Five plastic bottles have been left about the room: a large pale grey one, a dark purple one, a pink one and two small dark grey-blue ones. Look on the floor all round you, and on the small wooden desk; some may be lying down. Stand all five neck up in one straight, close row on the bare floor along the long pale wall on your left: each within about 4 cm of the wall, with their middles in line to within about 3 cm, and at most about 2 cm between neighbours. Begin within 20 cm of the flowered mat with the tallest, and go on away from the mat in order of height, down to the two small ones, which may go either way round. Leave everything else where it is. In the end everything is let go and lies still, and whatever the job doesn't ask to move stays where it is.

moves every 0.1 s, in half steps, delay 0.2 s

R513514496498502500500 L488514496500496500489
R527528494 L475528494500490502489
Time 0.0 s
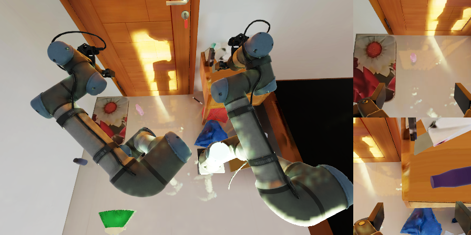C563 R562648397498585553600501503088 L400653391497588547600501504087

R553554486494506499500 L451554487497482504491
R568570480492506501500 L438568482497476506500
R587592473488510500500 L419590474497470506500
R598604470488510500500 L409600470497466506500
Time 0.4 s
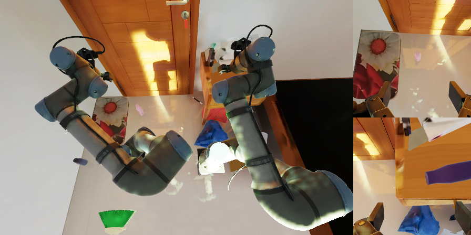C563 R566653396499586552600501502088 L396658390494589546600502510076

R602612469488510500500 L404606467495464505500
R602610467488510500500 L406606467495464505500
R602610467488510500500 L406606465497464506500
R602610467488510500500 L407608462497464504500
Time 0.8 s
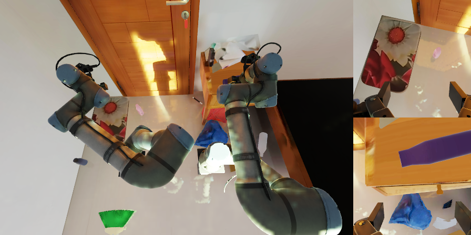C563 R583670391502589545600501495088 L381676385482589541595506529077

R602610465488510502500 L407606460497464504500
R602610465488508502500 L407608460497464504500
R603610463489508504500 L409606458497466504500
R601612463490508502500 L410608454498466502500
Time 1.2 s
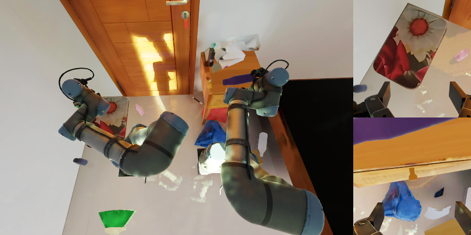C563 R602690385504592538599500489088 L364695378471589534586509550077

R599612462489510504500 L411606450500466502500
R599612462490508502500 L411606448500464502500
R599612462489508504500 L413606446500464502500
R599612462491506503500 L415606447500464502500
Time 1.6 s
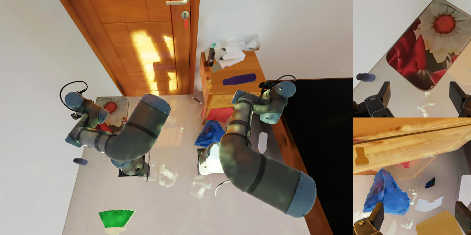C563 R620710378504595531599501484088 L347715370462589526573511567077

R598612464491508505500 L418608443502466502500
R598610466493506503500 L420606441504466503500
R598612466493506503500 L423608436504466503500
R598614466493506503500 L425608434505464505500
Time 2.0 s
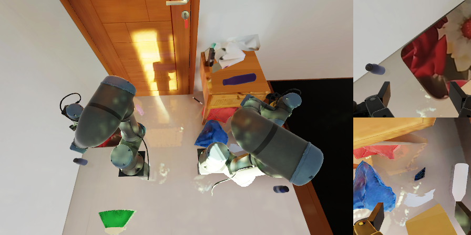C563 R641733371503597525598503478088 L329736359456588516554512584077

R598614468493506503500 L432608429507466507500
R596616470494506501500 L436608426509466509500
R594618470496506499500 L443608423508468511500
R594618470496506499500 L447608421510468512500
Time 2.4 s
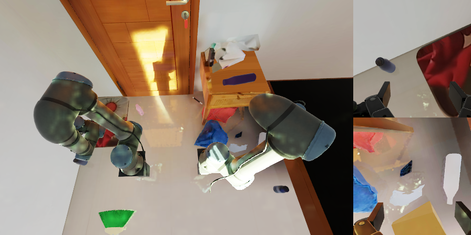C563 R658754365502598521597503474088 L316756346450586509534510594077

R592620469496506499500 L454608418512468514500
R589620471496506499500 L458610419514468516500
R585626472 L462614419513472518500
R585626474498504498500 L462616419515474521500
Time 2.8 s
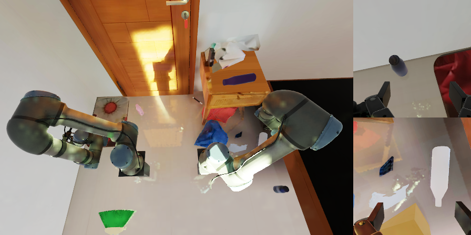C563 R675776359503598518596502471088 L306775332441581503513506599077

R578632479498504498500 L463606436512482516500
R573634483498506498500 L464596454510488514500
R556626490 L461572480505496507500
R541614496 L459556492
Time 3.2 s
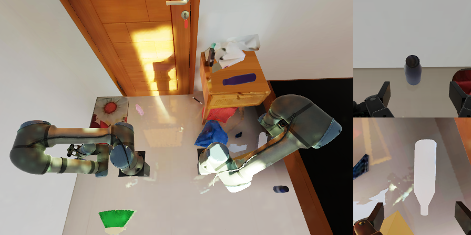C563 R690799355505598517595501468088 L299795318432574500498498600077

R521590505 L467534501
R511576508 L480524501
R503550509 L492512501
R501536506 L496506501
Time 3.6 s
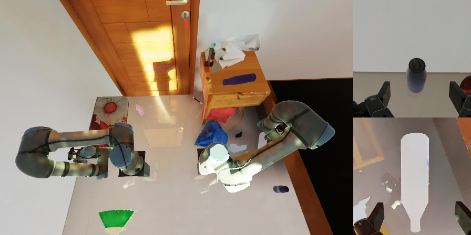C563 R697817354505599516594501467088 L293804316431572500497496600077

R499516504
R500508502
hold
hold
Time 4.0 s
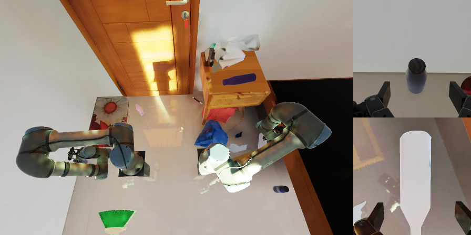C563 R697824355505599516594501467088 L292806317431572500497496600077

hold
L484520500
L467538501
L447562502
L439570501
L437570501
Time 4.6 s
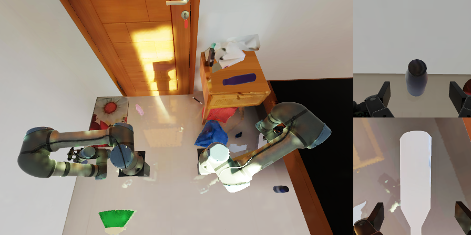C563 R697824356505599516594501467088 L288810317431572500497496600077

L441564499
L453548501498500498488
L464540501498500498488
L480522501500500500479
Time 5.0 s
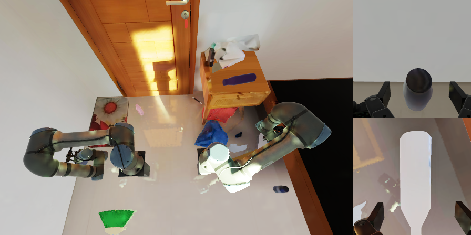C563 R697824356505599516594501467088 L277822317431572500497496600076

L486516500500500500490
L494504499500500500460
L496502499500498500460
L498498500500500502460
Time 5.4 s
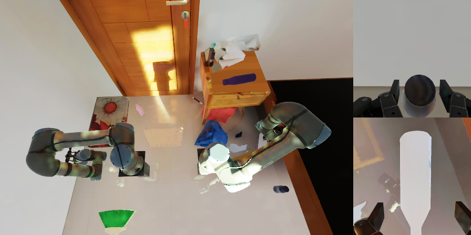C563 R697824356505599516594501467088 L273827317431573500497497600054

L500498500500500502460
L500498500500500500460
L500498498500500500460
hold
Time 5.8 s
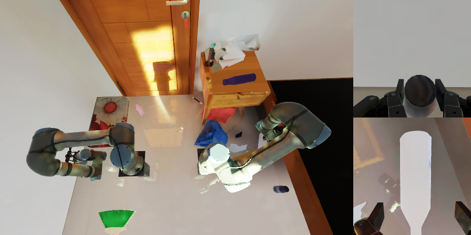C563 R697824356505599516594501467088 L273827317431572500497497600043

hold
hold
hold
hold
